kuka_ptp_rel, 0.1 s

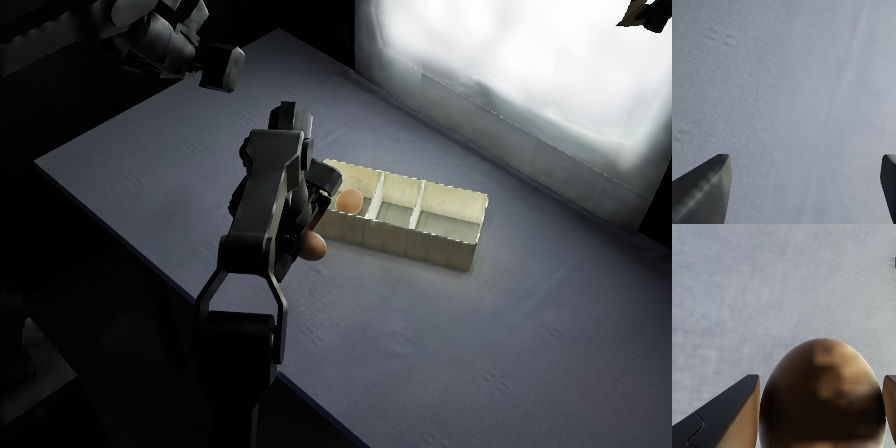R joints 41 138 128 -63 3 -66, 416 94 80, 27 16 -95, 92 25 30, 39. L joints 8 98 97 -51 -5 -12, 443 329 242, 60 17 -78, 35 -93 6, 52. Camera -28 -432 830, 49 49 -72, 71 -70 0

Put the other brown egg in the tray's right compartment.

R: PTP_REL {A1 -0.25, A2 -0.41, A3 0.29, A4 -0.21, A5 -0.35, A6 2.78}
R: GRIP(34.1)
L: GRIP(52.9)
